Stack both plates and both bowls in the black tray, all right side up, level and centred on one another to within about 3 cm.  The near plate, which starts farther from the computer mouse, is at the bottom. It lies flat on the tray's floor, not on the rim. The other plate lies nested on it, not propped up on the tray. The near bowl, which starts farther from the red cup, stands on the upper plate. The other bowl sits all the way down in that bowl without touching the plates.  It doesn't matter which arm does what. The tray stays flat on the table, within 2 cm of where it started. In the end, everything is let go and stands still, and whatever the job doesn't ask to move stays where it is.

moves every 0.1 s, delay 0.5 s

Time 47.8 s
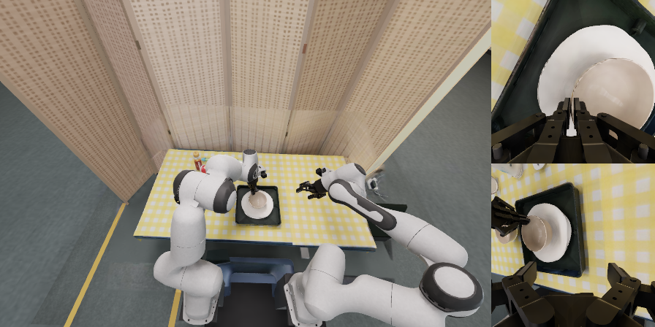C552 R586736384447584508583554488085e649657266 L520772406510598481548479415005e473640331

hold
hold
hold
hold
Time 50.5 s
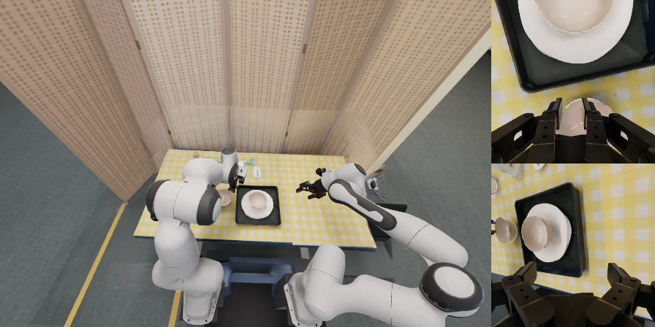C552 R586736384447584508583554488085e649657266 L486759403506600497467499406025e461627313

L463499483507529497500
L463501483507528497500
L465503484507527497500
L475502486506520498500
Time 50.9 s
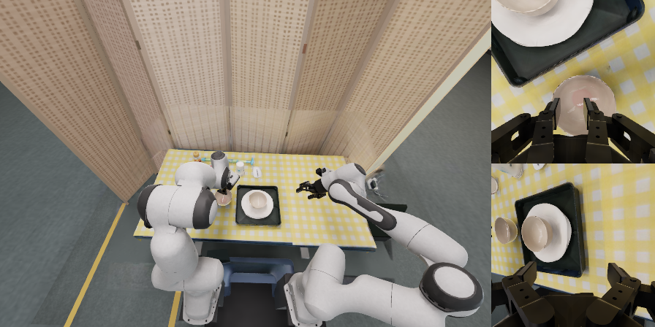C552 R586736384447584508583554488085e649657266 L476760400508600501442506419029e459625308

L482507488505515498500
L489511490503511499500
L492513492503510499500
L492514493502508499500
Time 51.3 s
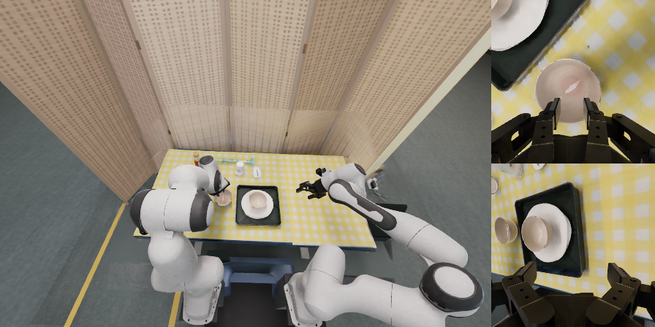C552 R586736384447584508583554488085e649657266 L465761397512599505423512438029e457624306

L492514495501506498500
L492514496501505498500
L493513497501505498500
L493513497501505499500
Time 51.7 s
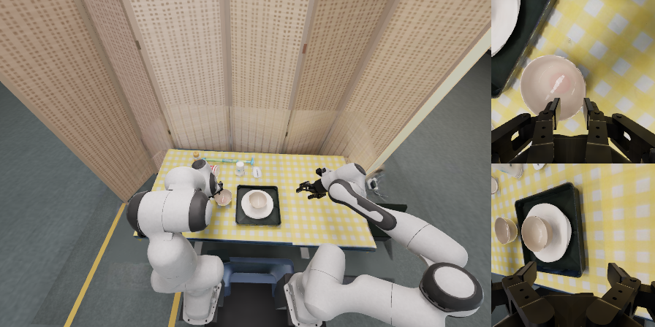C552 R586736384447584508583554488085e649657266 L462763395513599507417514446029e456624306

L494513496501505499500
L496510497501504499500
L497507497
L498504497
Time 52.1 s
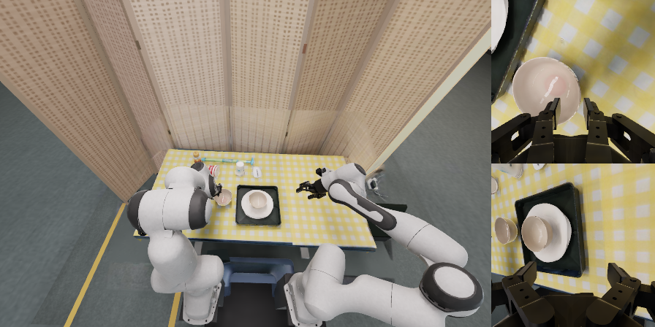C552 R586736384447584508583554488085e649657266 L460767394514599508414516451029e456625308

L498503497
L498503497
L498503497
L499503497
